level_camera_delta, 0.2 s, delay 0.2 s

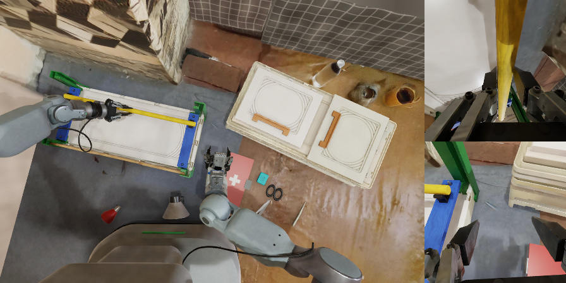R 12 968 58, 6 71 70, 100 0 -8, 68. L -375 1018 227, 56 81 18, 21 -34 92, 20. Camera 1137, -2 100 9, 100 2 0

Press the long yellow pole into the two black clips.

R500500500500500500501 L498513500500500501480
